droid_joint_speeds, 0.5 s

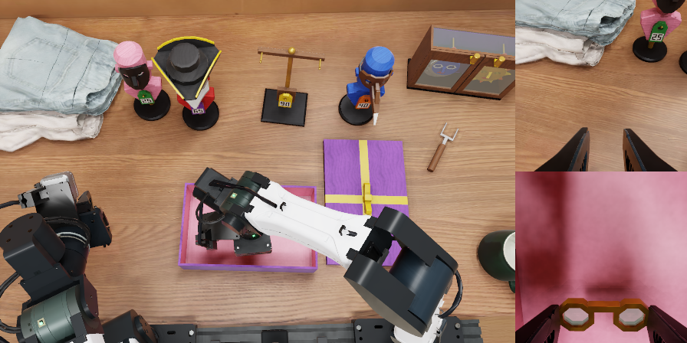R joints 55 112 76 -54 -1 -39, 199 40 44, -2 0 -100, 100 7 -2, 52. L joints 25 34 33 -34 12 8, 234 320 205, 81 15 -57, 19 -98 1, 22. Camera 34 33 899, 33 -1 -94, -2 -100 0

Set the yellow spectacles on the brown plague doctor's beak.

[-0.10, -0.26, 0.03, -0.15, 0.04, 0.07, 0.49, 0.00, 0.00, 0.00, 0.00, 0.00, 0.00, 0.76]
